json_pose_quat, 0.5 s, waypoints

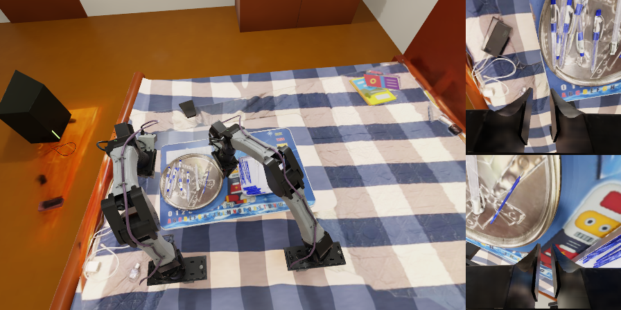R 351 51 44, -3 28 -96, 41 -87 -27, 14. L 330 336 142, 29 -7 -95, -18 -98 1, 24. Camera -142 41 981, 53 -3 -85, -9 -100 -2
{"right": {"position": [0.351, 0.051, 0.044], "rotation": [0.143, -0.967, -0.211, -0.017], "gripper": 0.014}, "left": {"position": [0.330, 0.336, 0.142], "rotation": [0.020, 0.985, -0.089, 0.149], "gripper": 0.024}}

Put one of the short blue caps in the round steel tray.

{"right": {"position": [0.325, -0.015, 0.066], "rotation": [0.097, -0.895, -0.435, -0.014], "gripper": 0.015}, "left": {"rotation": [0.020, 0.984, -0.090, 0.150]}}
